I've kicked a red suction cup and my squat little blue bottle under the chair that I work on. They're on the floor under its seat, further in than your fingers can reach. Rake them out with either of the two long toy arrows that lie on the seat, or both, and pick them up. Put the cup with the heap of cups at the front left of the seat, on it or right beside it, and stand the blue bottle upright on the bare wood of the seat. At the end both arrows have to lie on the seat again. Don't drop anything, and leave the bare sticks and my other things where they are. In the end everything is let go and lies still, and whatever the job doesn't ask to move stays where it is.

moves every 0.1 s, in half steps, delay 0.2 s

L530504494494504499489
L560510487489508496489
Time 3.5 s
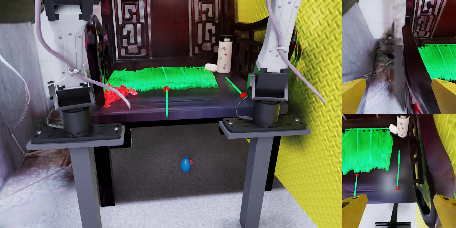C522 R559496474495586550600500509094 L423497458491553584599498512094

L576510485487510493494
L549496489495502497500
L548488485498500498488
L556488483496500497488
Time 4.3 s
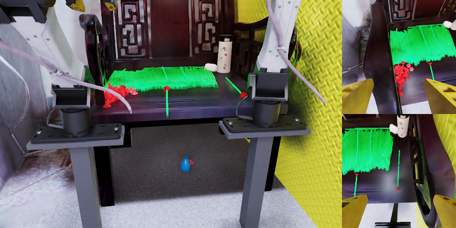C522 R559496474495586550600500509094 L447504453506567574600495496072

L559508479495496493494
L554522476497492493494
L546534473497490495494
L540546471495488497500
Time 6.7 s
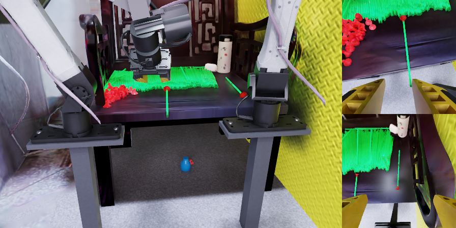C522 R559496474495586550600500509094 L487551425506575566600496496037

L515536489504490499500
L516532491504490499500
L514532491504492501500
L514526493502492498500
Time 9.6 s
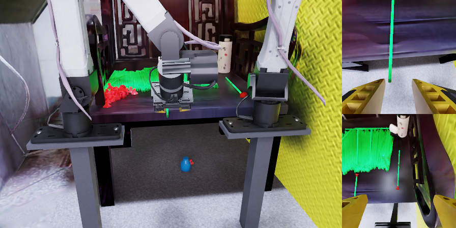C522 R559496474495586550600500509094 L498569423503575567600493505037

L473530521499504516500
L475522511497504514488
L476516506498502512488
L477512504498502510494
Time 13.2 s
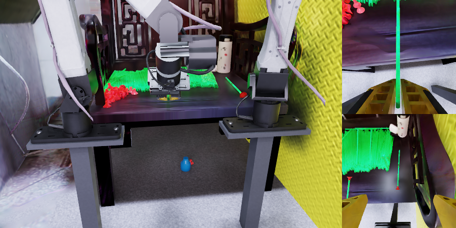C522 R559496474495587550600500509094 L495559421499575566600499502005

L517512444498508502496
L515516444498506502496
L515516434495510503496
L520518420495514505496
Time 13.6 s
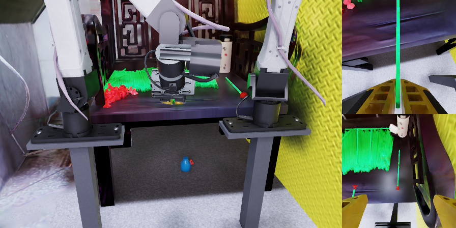C522 R559496474495587550600500509094 L500559410506575566600499491004

L514518440495508503496
L512524439495508505496
L509528433496510507496
L512530419498514510496
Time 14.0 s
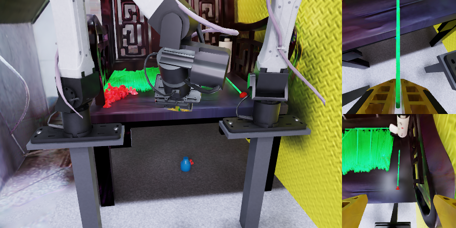C522 R559496474495587550600500509094 L504559399512575565598499482004

L505526442496508509496
L501538445498510510496
L497550442502512513496
L495562432505518517496
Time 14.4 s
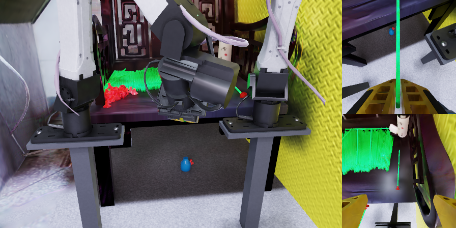C522 R559496474495587550600500509094 L507561388517575563596501473004

L490576449501512515496
L484588468495506513496
L476594487497502516496
L460602504498502520496
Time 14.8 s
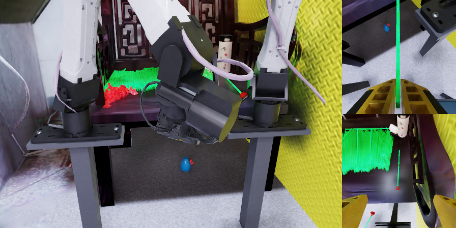C522 R559496474495587550600500509094 L508570378521576562593505463004

L452606515500500522496
L449606520500500522496
L453580519502502521496
L451576531504502523496
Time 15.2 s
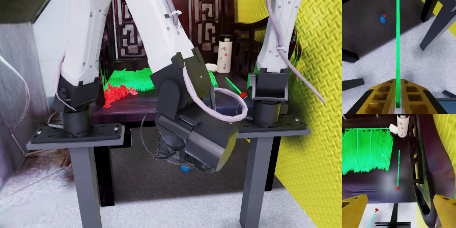C522 R559496474495587550600500509094 L506584377520578560593505463004

L454580538504502521496
L450590547506500524496
L444586566511500527496
L446578577513498525496
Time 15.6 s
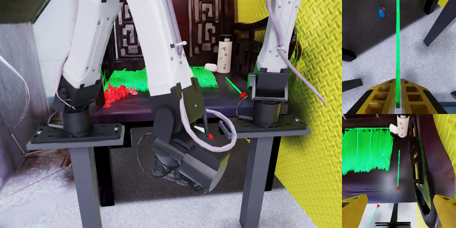C522 R559496474495587550600500509094 L504595379518578559592508461004

L447572583515498525496
L449566590518500524496
L449560594520500524496
L448554598522502525496
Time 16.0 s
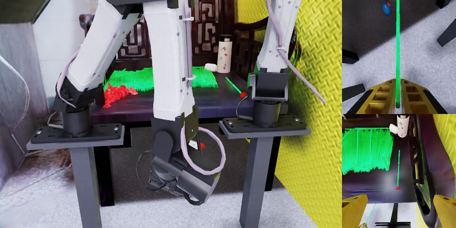C522 R559496474495587550600500509094 L500607388513577562592514464004

L452538576518504522496
L450536576518504522496
L454542578518504522496
L447550591522500525496
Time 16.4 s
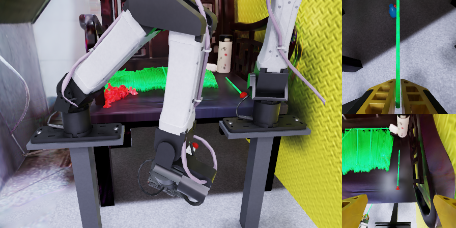C522 R559496474495587550600500509094 L498614398509573568592520465004

L446536575519502526496
L449534571518504524496
L457538573516504520496
L447544583518502524496
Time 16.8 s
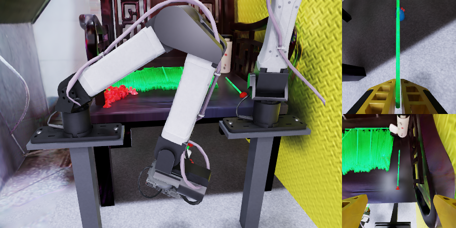C522 R559496474495587550600500509094 L496621409506569573591525468004

L444534568517502528496
L450528557515504527496
L460526547512504523496
L458526547510502520496
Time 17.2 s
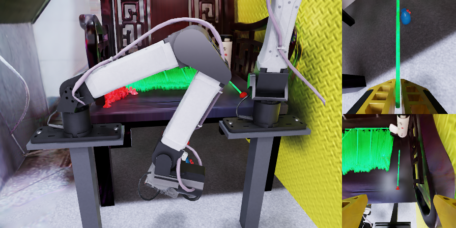C522 R559496474495587550600500509094 L493627419503564577591531471004

L455522540510502520496
L457520532508502520496
L460516527506502520496
L462514525505502517496
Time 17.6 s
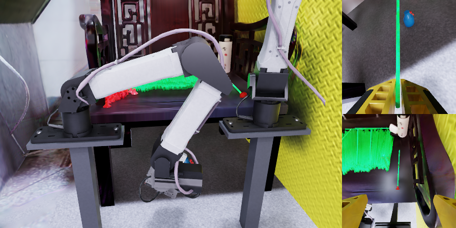C522 R559496474495587550600500509094 L492631425501560580590535473004

L463514523505502517496
L459516522505500517496
L459516520503500517496
L460514516503500515496
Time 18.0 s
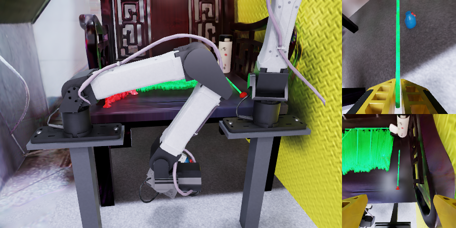C522 R559496474495587550600500509094 L491632428501558581589537473004

L463510511501500515496
L464508507502500513496
L466506506500500510496
L466506506500498510496
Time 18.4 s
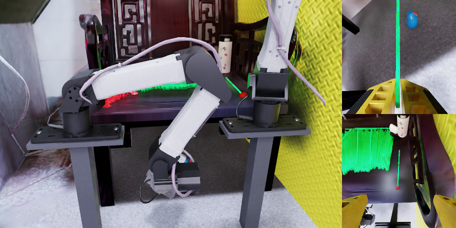C522 R559496474495587550600500509094 L491633429500558582588539473004

L462508505500498512496
L465506503500498510496
L475502501500500508496
L484498501
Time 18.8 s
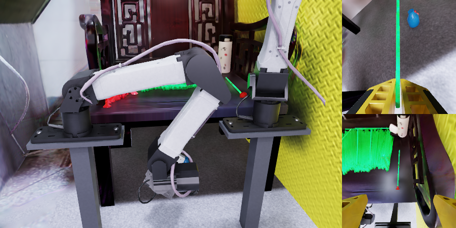C522 R559496474495587550600500509094 L488634429498557582587541473004

L494498501
hold
hold
hold
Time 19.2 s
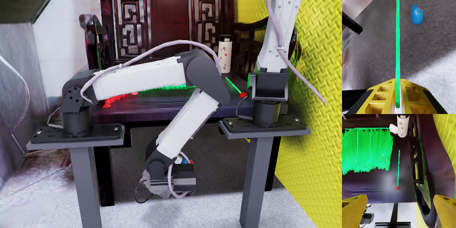C522 R559496474495587550600500509094 L487634430497557582586543473004

L487518522500494510496
L479534545500490522496
L483536546500492522496
L494546542498498528496
L498556540496504532496
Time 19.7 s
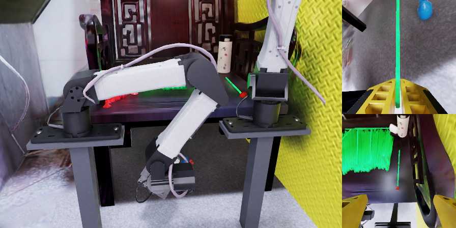C522 R559496474495587550600500509094 L482638435487557581584550479004

L501550535495504527496
L499548535493508527496
L511550537491514525496
L516548540487520522496
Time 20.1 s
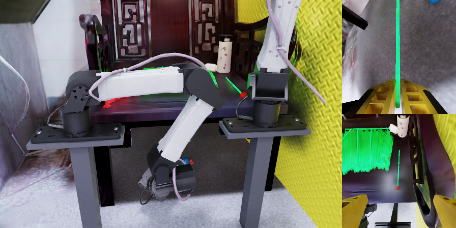C522 R559496474495587550600500509094 L480646441479556580576561478004

L523544537482526519496
L533528511481534515496
L538516483480540508496
L537506467481542504496
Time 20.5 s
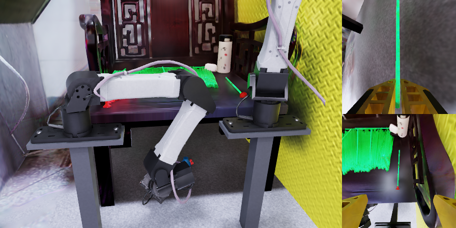C522 R559496474495587550600500509094 L481652447481558579570565469004

L531504459481540502496
L530504463481540502496
L529504467482540500496
L527504465481542502496
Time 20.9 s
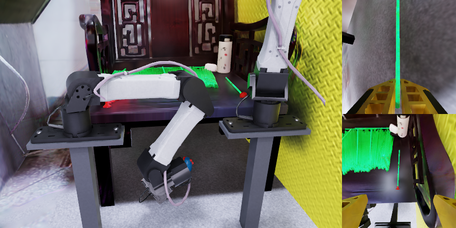C522 R559496474495587550600500509094 L485650444495562578564562454004

L526506462481542504496
L527504458481544504496
L531502455481544504496
L533502449483544505496
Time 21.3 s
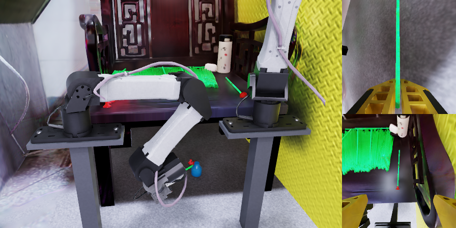C522 R559496474495587550600500509094 L487649441509567574555559441004

L535500446483544505496
L538498440485544503496
L537494436487544505496
L542492431489544504496
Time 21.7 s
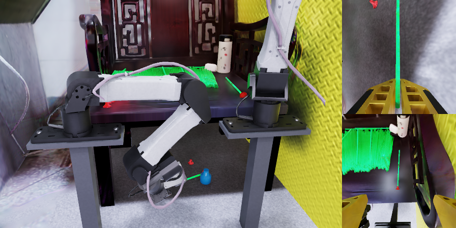C522 R559496474495587550600500509094 L488648434519571567541557428004

L543488427491542504496
L547484420495540505496
L547482416495538505496
L543486437494526501496
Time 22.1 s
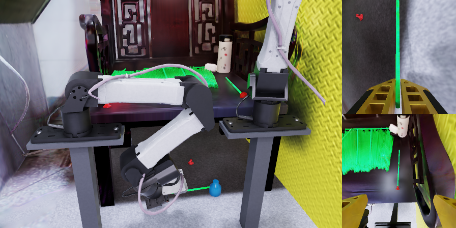C522 R559496474495587550600500509094 L490646425527574562522558421005

L534490462493514496496
L524496480493506495496
L525490487497492485496
L529482489500482478496
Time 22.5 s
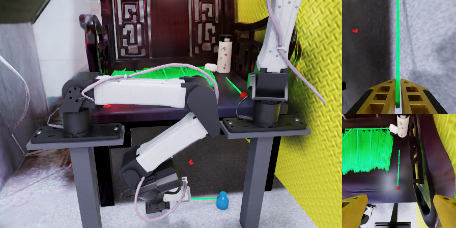C522 R559496474495587550600500509094 L492645419530574559512559420005

L537480507503470476496
L551478522505464476496
L566478527505464473496
L570480528504468472496
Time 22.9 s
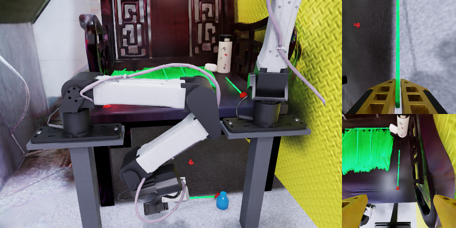C522 R559496474495587550600500509094 L490645420524573564519561423004

L558484526503474476496
L551488520502478478496
L549488518502482480496
L550488516502482480496
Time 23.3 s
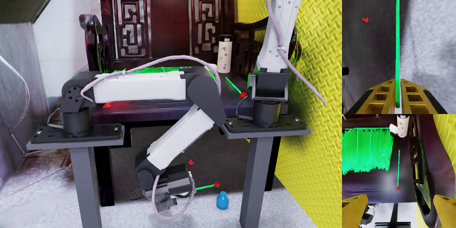C522 R559496474495587550600500509094 L494644424518570569532563429004

L551488518502482482496
L552488516502484482496
L551486510500488480496
L548484505500492482496
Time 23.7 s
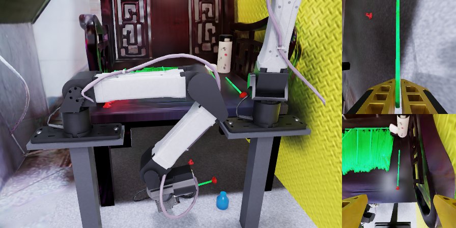C522 R559496474495587550600500509094 L495645426513568572537564433004

L544486503499496484496
L544486503499496484496
L544486503499496484496
L544486503499498484496
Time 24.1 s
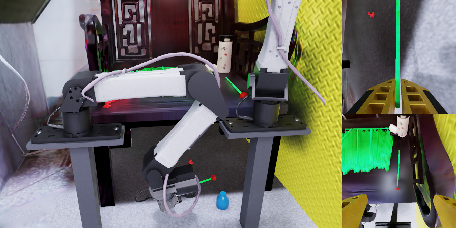C522 R559496474495587550600500509094 L495645427512568572539564434004

L538488502498498487496
L522494500500498492496
L509500498
L500502498
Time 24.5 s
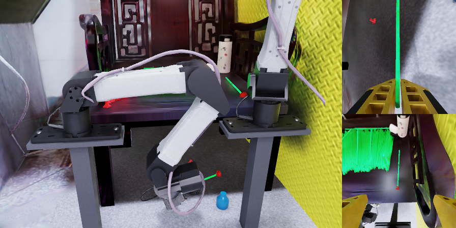C522 R559496474495587550600500509094 L501643427516567573544561434004

hold
hold
hold
hold
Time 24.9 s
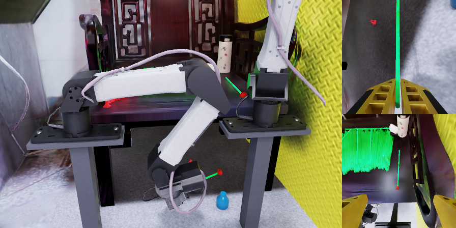C522 R559496474495587550600500509094 L501643427516567573545560434004

L489500524502488502496
L478500551503472505496
L471496572505460503496
L476490579508456500496
L482488578511456496496
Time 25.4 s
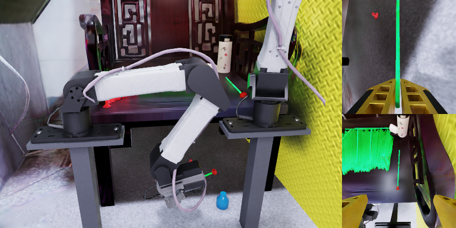C522 R559496474495587550600500509094 L497644433504567574549563440004

L480488580511456496496
L478488577513454496496
L478488577513454498496
L503504547514458491496
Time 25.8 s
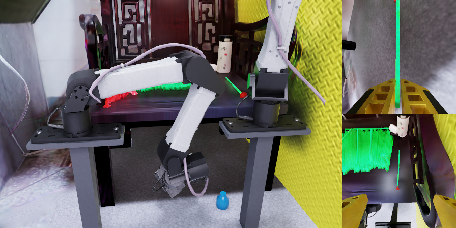C522 R559496474495587550600500509094 L492644445483565574560567456004

L526520522517460485496
L544540496516466481496
L541562478512472480496
L515570487500484488496
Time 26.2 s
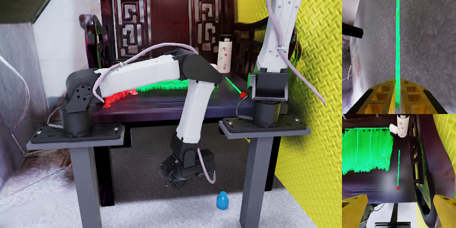C522 R559496474495587550600500509094 L496645452468561572569567473004

L499566506493494495496
L487546505490500500496
L480534500491502504496
L485526483489512502496
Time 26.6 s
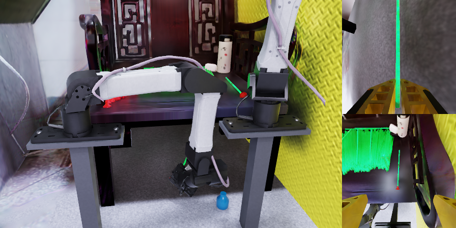C522 R559496474495587550600500509094 L502652452468563571575562478004

L494526470490520500496
L492524460487528502496
L498518457486532499496
L502514460486538499496
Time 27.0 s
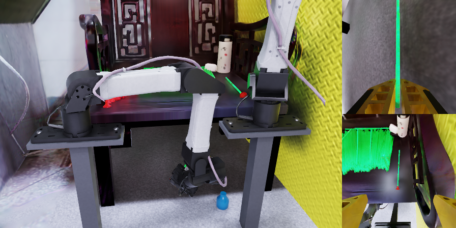C522 R559496474495587550600500509094 L503654451476566572578557474005

L501510465485538501496
L502508470485540501496
L505506473485542501496
L504508470485542503496
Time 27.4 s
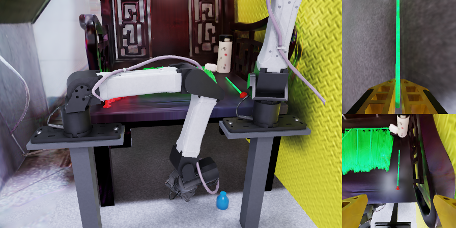C522 R559496474495587550600500509094 L504655447493569572577550460005

L500510469487542505496
L498510467487544505496
L493514464487544505496
L484520460486544509496
